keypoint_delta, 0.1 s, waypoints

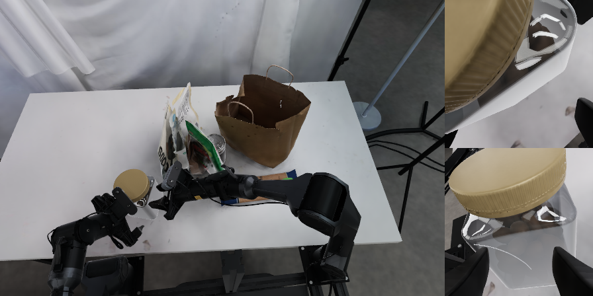R -203 740 278, -89 45 3, 17 28 95, 53. L -291 769 231, 14 88 45, 69 24 -69, 100. Camera 905, -2 86 51, 100 2 0

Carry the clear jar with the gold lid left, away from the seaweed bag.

R474524502502491487489489480 L495537494511495497530492513
